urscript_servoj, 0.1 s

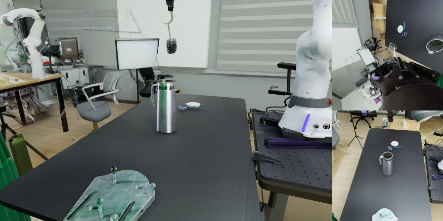R joints 5 -7 14 -104 -45 99 14, 571 12 540, 27 -67 -70, -7 71 -70, 12. Camera 260 917 391, 33 -89 -32, -94 -35 0
servoj([0.0907, -0.1167, 0.2487, -1.8188, -0.7867, 1.7232, 0.2497])
rq_move(221)

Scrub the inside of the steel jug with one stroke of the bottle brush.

servoj([0.0982, -0.0965, 0.2842, -1.8548, -0.9477, 1.6794, 0.3192])
rq_move(255)
